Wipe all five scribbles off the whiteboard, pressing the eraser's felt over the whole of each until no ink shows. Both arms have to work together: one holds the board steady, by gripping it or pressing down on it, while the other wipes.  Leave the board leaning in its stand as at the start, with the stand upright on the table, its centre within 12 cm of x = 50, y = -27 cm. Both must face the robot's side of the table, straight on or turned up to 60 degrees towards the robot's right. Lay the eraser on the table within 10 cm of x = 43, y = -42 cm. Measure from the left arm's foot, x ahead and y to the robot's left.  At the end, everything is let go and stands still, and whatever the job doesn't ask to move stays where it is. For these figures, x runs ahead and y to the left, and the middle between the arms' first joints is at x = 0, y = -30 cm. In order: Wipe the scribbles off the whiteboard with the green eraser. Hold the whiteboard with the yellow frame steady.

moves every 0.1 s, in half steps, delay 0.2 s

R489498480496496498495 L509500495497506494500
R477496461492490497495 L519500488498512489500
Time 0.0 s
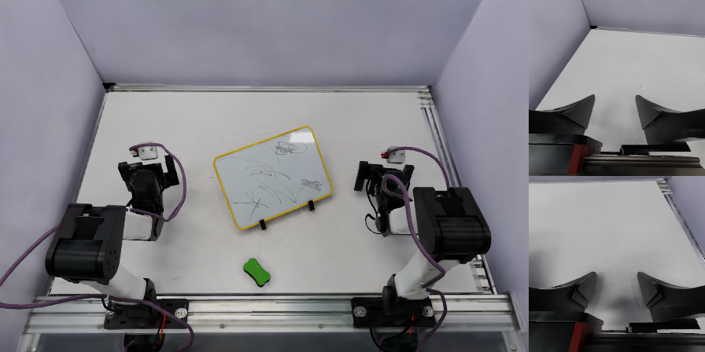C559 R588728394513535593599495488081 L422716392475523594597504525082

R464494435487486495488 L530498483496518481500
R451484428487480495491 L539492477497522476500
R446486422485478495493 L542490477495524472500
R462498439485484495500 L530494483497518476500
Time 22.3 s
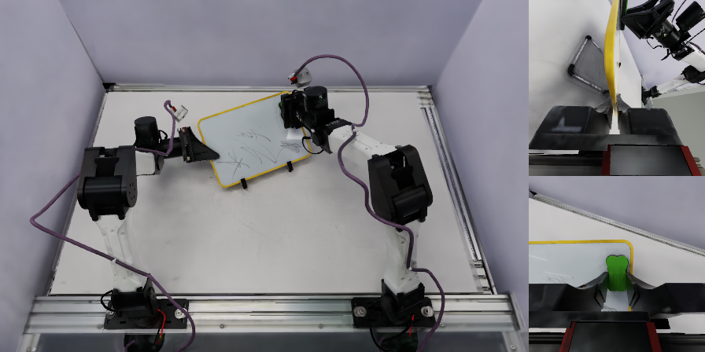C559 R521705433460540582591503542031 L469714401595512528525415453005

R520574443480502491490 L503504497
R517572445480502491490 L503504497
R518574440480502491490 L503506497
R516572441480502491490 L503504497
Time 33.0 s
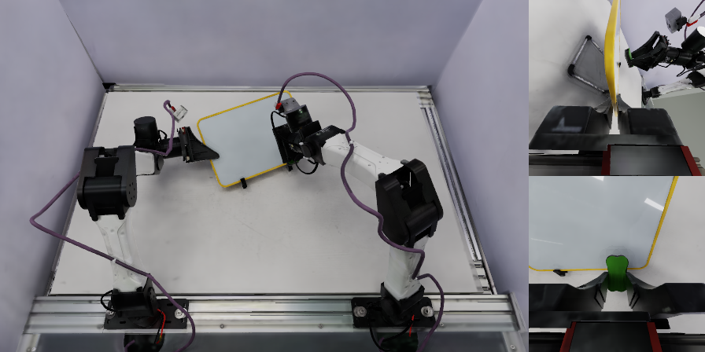C559 R523715401477577559592498540031 L468714402595512529525415453005

R561530443479496495490 L504504496
R554534449480496497490 L504504496
R541532456484496498490 L506504497
R527530467490496501490 L506504497
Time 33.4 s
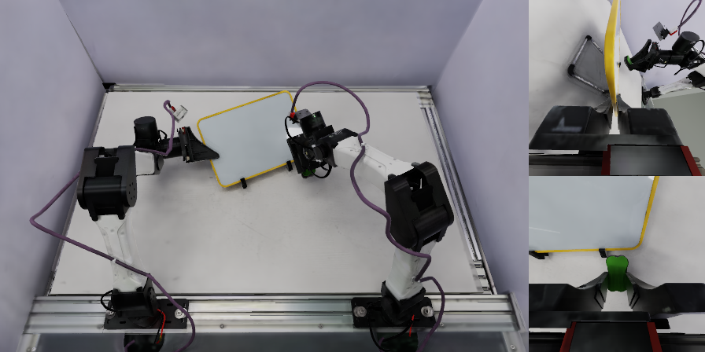C559 R534721394481585549592498539031 L468714402595512529525415453005

R512526478497496503490 L504504496
R505522487500496506490 L506504497
R499514496503496506490 L506504497
R496510504507496507490 L504504496
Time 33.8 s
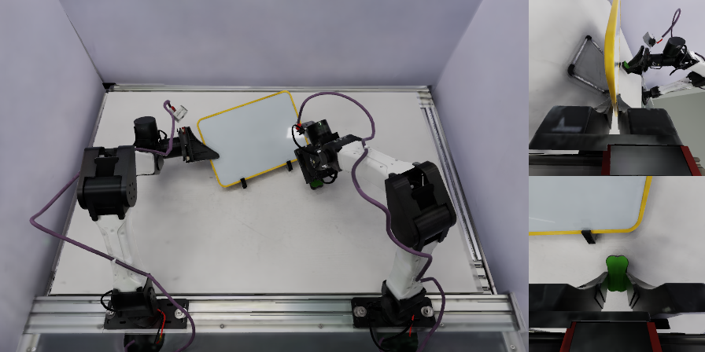C559 R539728389484589543592498540031 L468714402595512529525415453005

R494512505507498507490 L504504496
R493516504505498506490 L506504497
R494516505505498506490 L504504496
R493518507505498506490 L504504496
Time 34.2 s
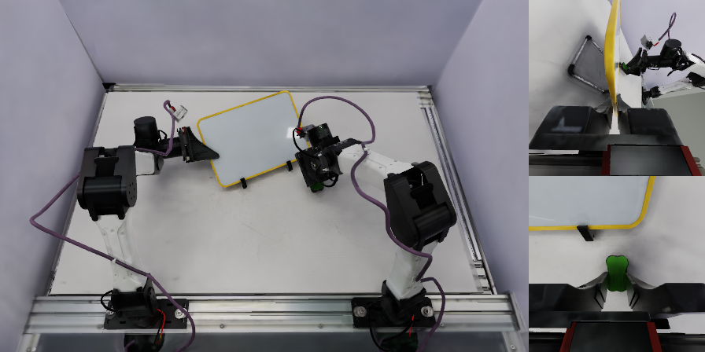C559 R539730389483588543592498540031 L468714402595512529525415453005

R494524503503498506490 L504504496
R496522501 L504504496
R496518501 L506504497
R496514501 L504504496
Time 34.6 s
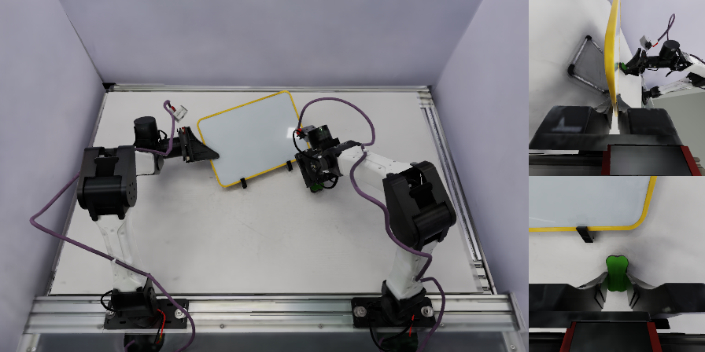C559 R539731389482588544591498540031 L468714402595512529525415453005

R496512501 L506504497
R497510500 L506504497
R497506500 L504504496
R497504500 L504504496
